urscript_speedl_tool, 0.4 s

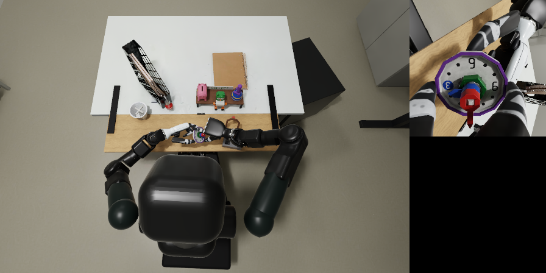R -20 987 357, -73 65 19, -55 -73 40, 79, tips 13 14 207, 18 109 203, -3 55 138, -25 64 135, -47 75 136. L -24 997 344, 92 -8 -38, 39 17 91, 49, tips 6 40 185, 15 140 186, 25 88 133, 47 96 126, 69 107 120. Camera 1120, 1 95 32, 100 -1 0

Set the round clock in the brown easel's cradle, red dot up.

speedl(in_tool([-0.002, 0.001, -0.004, 0.00, -0.02, -0.02]), a=5) # right
rq_move(166) # right
set_thumb([0.000, 0.000, 0.000]) # right
set_index([0.000, 0.000, 0.000]) # right
set_middle([0.000, 0.000, 0.000]) # right
set_ring([0.000, 0.000, 0.000]) # right
set_little([0.000, 0.000, 0.000]) # right
speedl(in_tool([0.067, 0.019, -0.063, 0.03, -0.02, 0.01]), a=5) # left
rq_move(104) # left
set_thumb([0.000, 0.000, 0.000]) # left
set_index([0.000, 0.000, 0.000]) # left
set_middle([0.000, 0.000, 0.000]) # left
set_ring([0.000, 0.000, 0.000]) # left
set_little([0.000, 0.000, 0.000]) # left
